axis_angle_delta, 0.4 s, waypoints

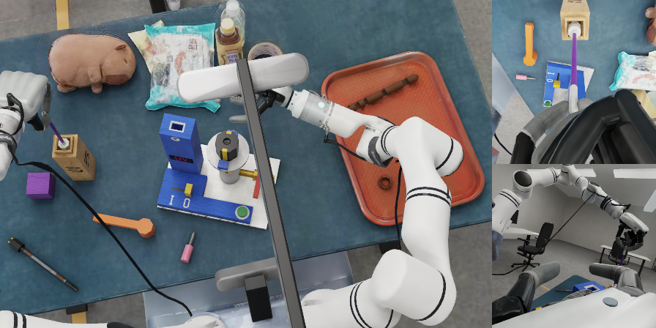R 422 -21 328, -46 87 19, 88 41 24, 35, tips 1 94 126, -13 125 152, -14 79 83, -30 81 74, -49 81 77. L 477 315 346, -6 -30 -95, 98 -21 0, 7, tips 2 96 114, 26 107 140, 27 71 84, 38 79 72, 51 86 60. Camera -53 46 1417, 31 -7 -95, -22 -98 0

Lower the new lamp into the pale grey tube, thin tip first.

right position: 0.4 0.5 2.8; rotation: 0.89 0.16 -0.43 15.5; gripper: 4.9; thumb: 0.0 -0.1 0.2; index: 0.0 0.2 0.0; middle: 0.0 0.0 0.0; ring: 0.0 0.0 0.0
left position: -0.2 -0.8 4.7; rotation: -1.00 -0.07 -0.02 7.2; gripper: 0.0; thumb: 0.0 0.0 0.0; index: 0.0 0.0 0.0
